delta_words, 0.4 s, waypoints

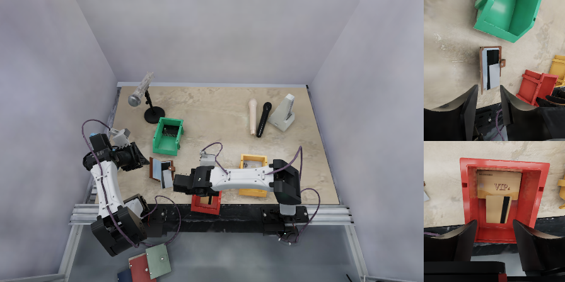R -16 868 254, 5 89 46, 100 -1 -8, 64. L -284 833 353, 35 78 52, 87 -48 12, 34. Camera 962, 1 87 48, 100 -1 0

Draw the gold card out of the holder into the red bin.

R right 4 up 39 near 8 tipaway 4 cw 1 tipright 1 close 1 L tipaway 0 open 1
